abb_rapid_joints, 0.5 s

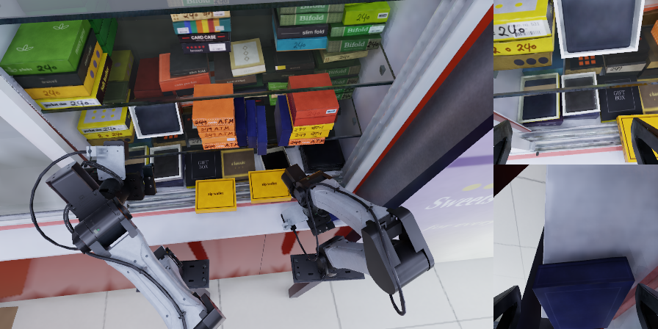R joints 25 70 32 -57 19 -79, 151 -220 32, 7 -33 -94, 96 26 -2, 91. L joints 41 40 67 -66 34 26, 194 277 314, 85 1 -53, 0 -100 -2, 97. Camera -147 15 896, 50 -2 -87, -5 -100 -1
T_ROB_R: MoveAbsJ [25.3,69.9,32.4,-57.1,19.1,-79.4], vmax, fine, tool0;
T_ROB_R: g_MoveTo 90.9;
T_ROB_L: MoveAbsJ [41.4,40.4,66.6,-66.0,33.6,26.2], vmax, fine, tool0;
T_ROB_L: g_MoveTo 97.1;

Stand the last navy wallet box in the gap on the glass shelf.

T_ROB_R: MoveAbsJ [25.2,71.1,29.9,-52.2,19.4,-79.3], vmax, fine, tool0;
T_ROB_R: g_MoveTo 67.5;
T_ROB_L: g_MoveTo 98.0;
